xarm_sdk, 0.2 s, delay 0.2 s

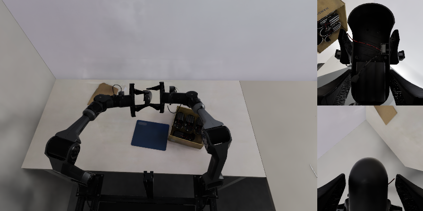R 392 8 273, 22 94 -25, -66 -4 -75, 78. L 346 20 318, 32 -91 -24, 67 4 75, 57. Camera -166 -36 1053, 54 -1 -84, 2 -100 2
right.set_servo_cartesian([391.8, 8.0, 273.5, -108.2, 37.8, -24.4])
right.set_gripper_position(665)
left.set_servo_cartesian([345.9, 20.2, 317.7, 108.1, 38.4, 30.9])
left.set_gripper_position(483)

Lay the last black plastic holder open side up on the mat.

right.set_servo_cartesian([396.0, -71.6, 234.1, -115.5, 44.2, -37.5])
right.set_gripper_position(672)
left.set_servo_cartesian([343.6, 19.8, 316.9, 108.4, 38.4, 30.1])
left.set_gripper_position(337)
